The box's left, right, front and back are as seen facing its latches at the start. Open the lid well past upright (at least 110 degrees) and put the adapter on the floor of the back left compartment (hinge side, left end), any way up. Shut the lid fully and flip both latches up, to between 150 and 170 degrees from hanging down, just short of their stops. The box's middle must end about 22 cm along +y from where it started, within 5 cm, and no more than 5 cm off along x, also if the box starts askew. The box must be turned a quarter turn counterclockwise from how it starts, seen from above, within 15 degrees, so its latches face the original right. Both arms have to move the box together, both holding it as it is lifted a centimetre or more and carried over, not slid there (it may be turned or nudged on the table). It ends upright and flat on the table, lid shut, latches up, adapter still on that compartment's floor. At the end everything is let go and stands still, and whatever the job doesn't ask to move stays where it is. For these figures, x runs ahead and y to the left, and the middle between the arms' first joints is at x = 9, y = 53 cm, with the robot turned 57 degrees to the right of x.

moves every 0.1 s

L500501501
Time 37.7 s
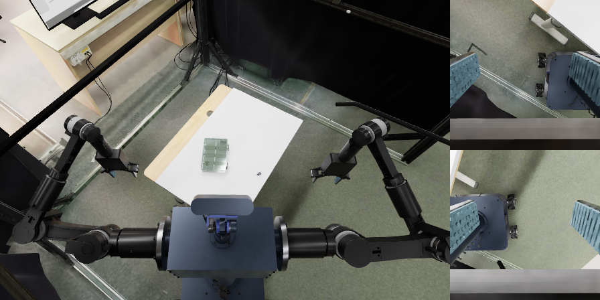C560 R605771368497600500600503497085 L390780377500600502600499502085

L499502503500498501500
L498504505501496503500
L498506507501495504500
L498508509501494504500
L498510511502493505500
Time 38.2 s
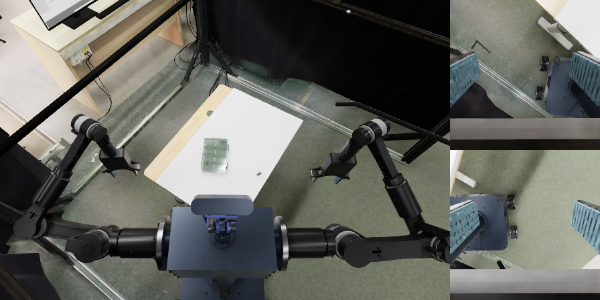C560 R605771368497600500600503497085 L389783380494600503599505512085

L498511513503491506500
L499513515503490507500
L500514516504489507500
L501515518505489507500
L503515519506489508500
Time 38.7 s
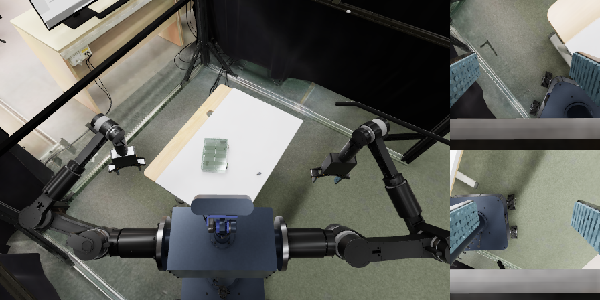C560 R605771368497600500600503497085 L389790388480598507592516535085

L505516520507488507500
L508517521508488506500
L511517522510488506500
L515518522511489505500
L518518522511490504500
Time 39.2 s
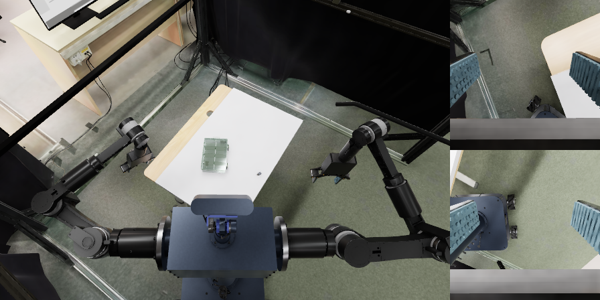C560 R605771368497600500600503497085 L395799400466593518578517560085

L522518521512490503500
L527518520514490501500
L531518520514491499500
L535518518514492497500
L539518516515493496500
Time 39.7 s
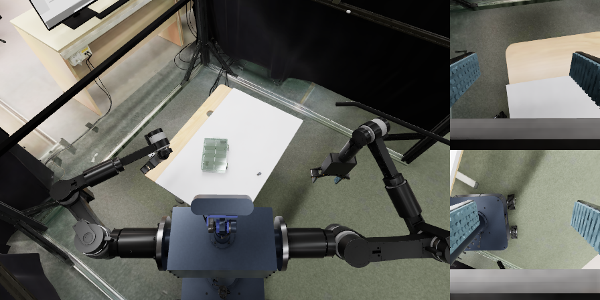C560 R605771368497600500600503497085 L411809410462586534564497577085

L542517514514493495500
L546516511514493492500
L549515508514494490500
L551514505513495490500
L553512502512495489500
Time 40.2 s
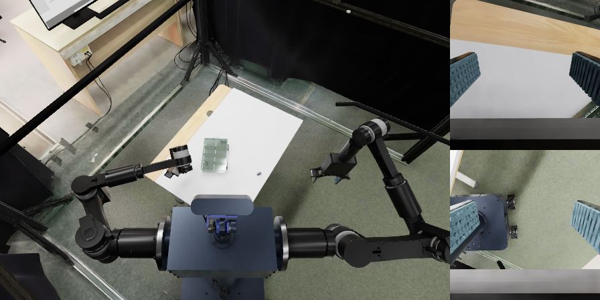C560 R605771368497600500600503497085 L436817414470580552548466581085

L554510499511496487500
L554508497510496486500
L553507495508496486500
L551505493507497486500
L548502491507497486500
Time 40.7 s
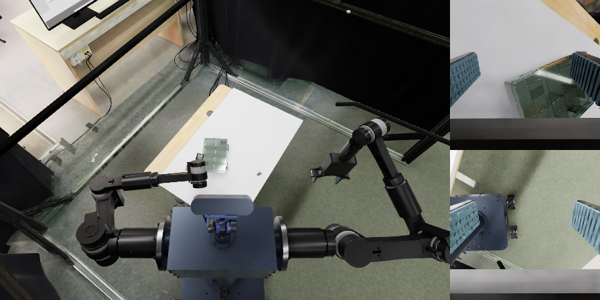C560 R605771368497600500600503497085 L464820412486577563527442577085

L546501490506497487500
L542500489505498488500
L538499489504499488500
L533498490503499489500
L527498492502498491500
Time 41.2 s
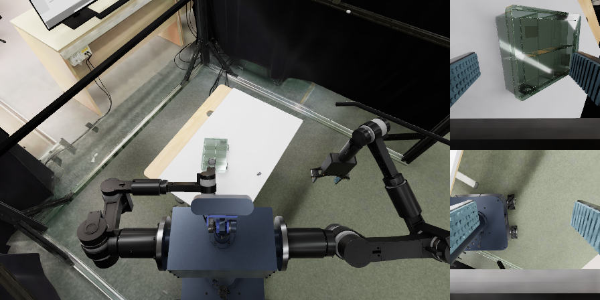C560 R605771368497600500600503497085 L484820406499573568509432573085

L522498493501499493500
L516498495501500495500
L509499498
L503500500
hold
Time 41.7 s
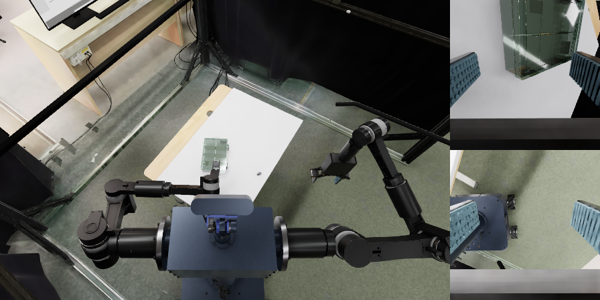C560 R605771368497600500600503497085 L490820404503572569504431572085

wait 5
R500500501
R499501504500497500500
R498503507500493499500
R497505511500491499500
R496507515500488499500
R495509518500486499500
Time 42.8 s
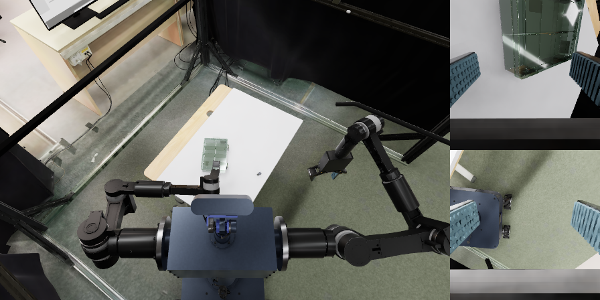C560 R604773373499600499599502514085 L490820404504572569504431572085

R493511521500484499500
R491513523500481499500
R489515524500479498500
R486518525500478498500
R484521526500476499500
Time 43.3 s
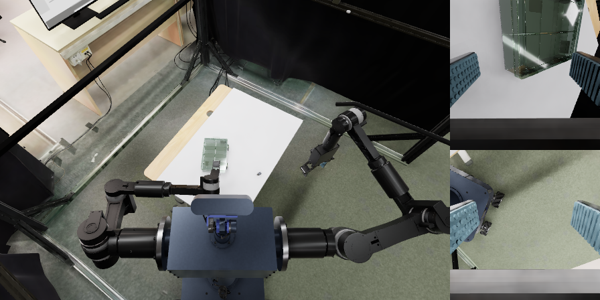C560 R598781386501600500586499552085 L490820404504572569504431572085

R482523527499474499500
R480525527499474499500
R477528525499473499500
R475530523499472499500
R472532522499472499500
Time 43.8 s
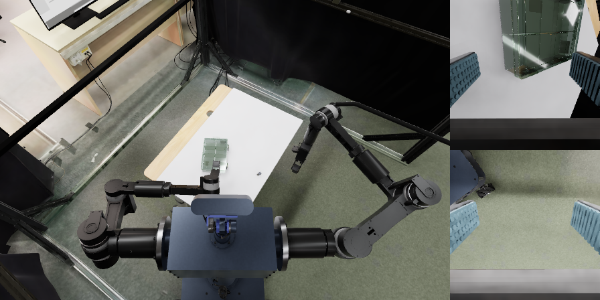C560 R586796400503600500547499588085 L490820404504572569504431572085

R470533520499472500500
R469534517499471500500
R468534514499472500500
R467534512499473501500
R467534509499474501500
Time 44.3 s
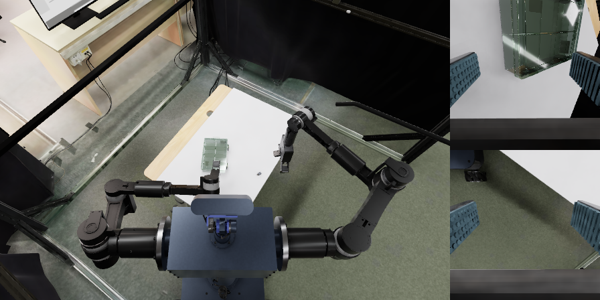C560 R569813409503600500494500600085 L490820404504572569504431572085

R467532506499476501500
R467530504500477501500
R469528502500479501500
R472525500499481501500
R475522499500483501500
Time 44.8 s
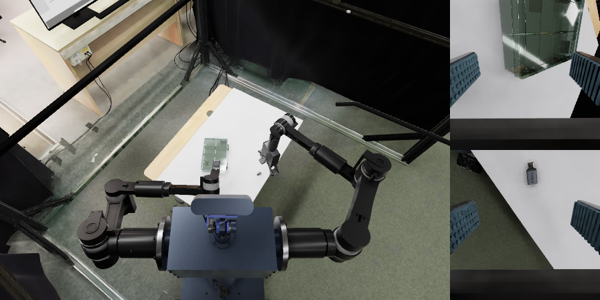C560 R554828411501600500455500589085 L490820404504572569504431572085

R478519498500486501500
R482515498500489501500
R487510499500492501500
R493506499500496500500
R498502499
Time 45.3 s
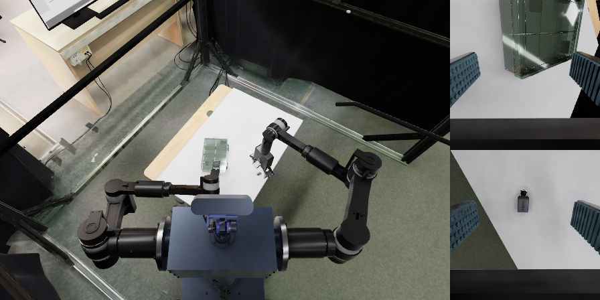C560 R547834410500600501442499581085 L490820404504572569504431572085

hold
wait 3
R500504499500504500495 L502503503500500500495
R501507497500508500495 L505507506500500500495
R501507497500506500490 L505509507500500500495
R500506499500503500490 L506509507500500500490
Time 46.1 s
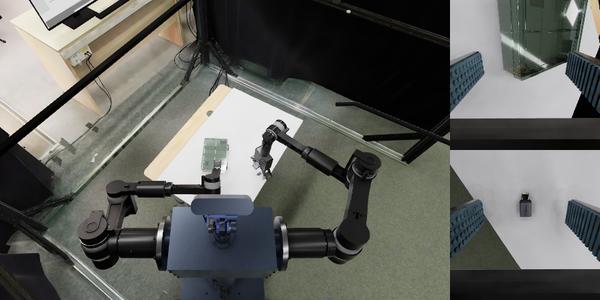C560 R547836409500600501448499586075 L491823407504572569504431572079

R500504499500503500490 L505508506500500500490
R500504500500501500491 L505508506500500500490
R500504500500500500495 L505509508500500500490
R499503500 L505508506500500500490
R500503501 L505508506500500500490
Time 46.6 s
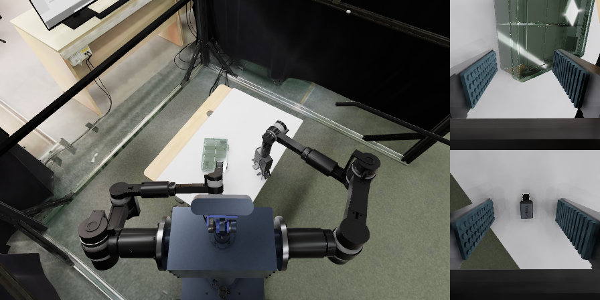C560 R547838409500600501450499587062 L494827411503572569503431572057

R500503500 L506509508500500500490
R500502499 L505507506500500500490
L503503505500500500493
L501502507
R499500500500500500495 L501501507
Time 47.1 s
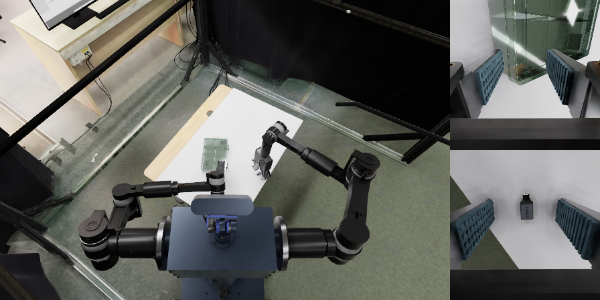C560 R547839409500600501450499587061 L495830414503572569503431572045

R499500500500500501495 L501500505
R500500501500500500490 L501496502
R500500500500500500490 L501493500
R500500500500500500490 L500492501
R500500500499500500490 L498492502
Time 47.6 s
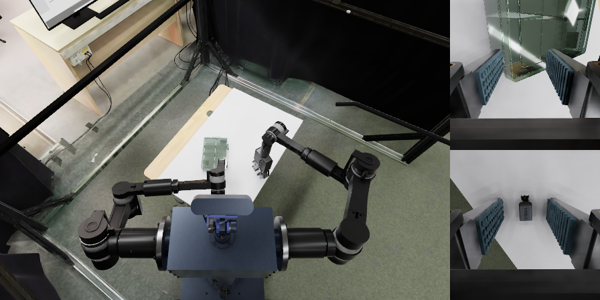C560 R547839409500600501450499587043 L496828415504572569503431572045

R500500500500500500490 L497491502500499499500
R500500500500500500490 L498490501500497498500
R500500500500500500490 L497488501500496496500
R500500500500500500490 L496487502500496495500
R501500500500500500490 L495488502500495495500
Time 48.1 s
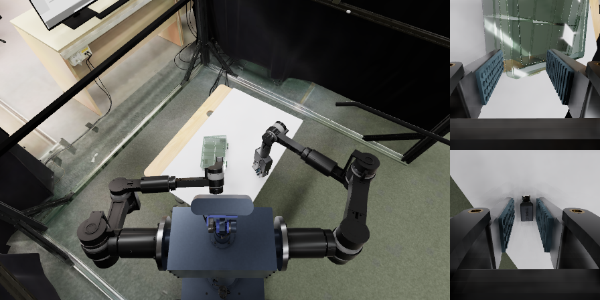C560 R547839409500600500450500587021 L494822416504572569494431572045

R499500500500500500490 L494488502500494495500
R500500501500500500490 L493488502500494495500
R500501500500500500492 L493488502500494494500
R500501500500500500495 L493489502500493494500
R500500500500500500495 L492489502499493494500
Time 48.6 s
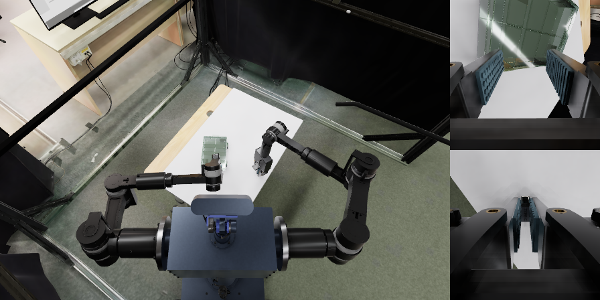C560 R547839409500600500450500587008 L491816416503572569477433571045

R500496500500500500495 L491489501499493493500
R501492500500500500495 L490490502500492492500
R501488500500500500495 L490491502500492492500
R500487500500500500495 L490491501500492492500
R500487501500500500495 L489492501500491492500
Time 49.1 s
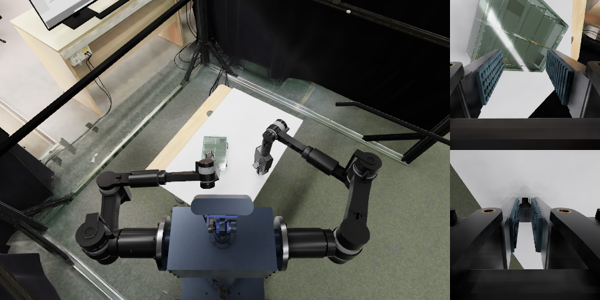C560 R547834409500600500450500587012 L486810417504572569456439566045

R500487500500500500505 L489493502499491492500
R500486500 L489493502499491491500
R500486501 L488493501500491491500
R500487501 L490494501500490492500
R501489500 L492496501500490493500
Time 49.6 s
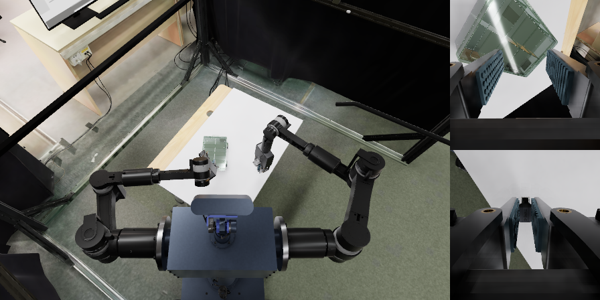C560 R547828409500600500450499587012 L480807417503572569435448556045

R501492500 L494498500501493496500
R500492500 L496499500501493496500
R500492500 L497499499501491495500
R500492500 L497500499501491495500
R500495500 L498500499500495497500
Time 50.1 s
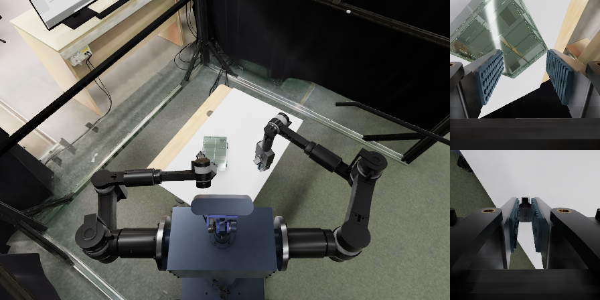C560 R547824409500600501450499587012 L478806417498570571423453545045

R500495500 L498500500500495498500
R500494500 L497499500501493497500
R500494500 L498499499501494497500
R500495500 L498499500501495497500
R500495500 L498500500500495497500
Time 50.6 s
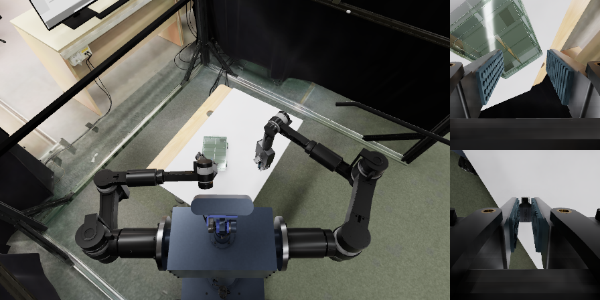C560 R547821409500600501450499587012 L477806417495570571416458535045

R500497500 L498500500500497499500
R500498500 L499499499501497498500
R500497500 L498499499501495497500
R500496500 L497500500500494497500
R500497500 L498500500500495497500
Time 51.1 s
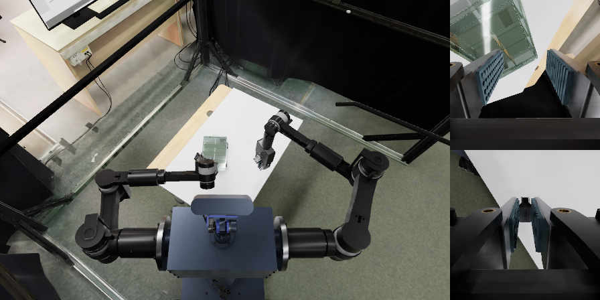C560 R547819409500600501450499587012 L476806417492570571412462527045

R500497500 L498499500501496498500
R500498500 L499499499501496498500
L499500499500496498500
L498500500500495498500
L498499500501495497500
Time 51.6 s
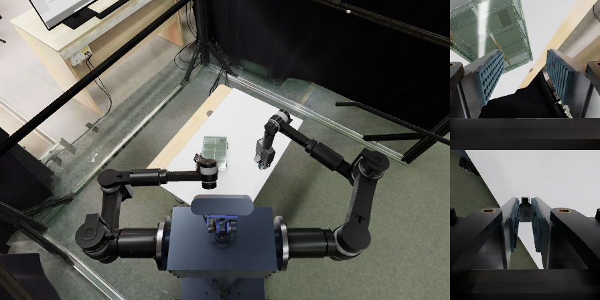C560 R547819409500600501450499587012 L475805417488569571408465519045

L498499500501495497500
L497499500500495497500
L498499500500496498500
L498499500501495498500
L498499499501494497500
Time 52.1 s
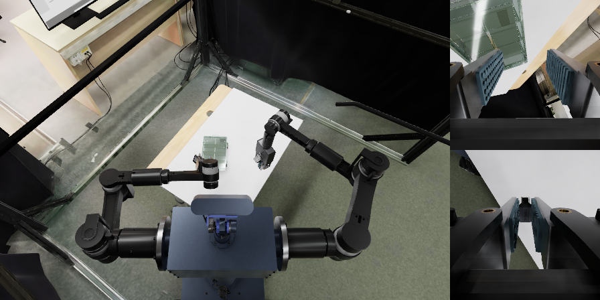C560 R547819409500600500450500587012 L473805417485569571405470509045

L498500499500495497500
L499500500500496498500
hold
hold
hold
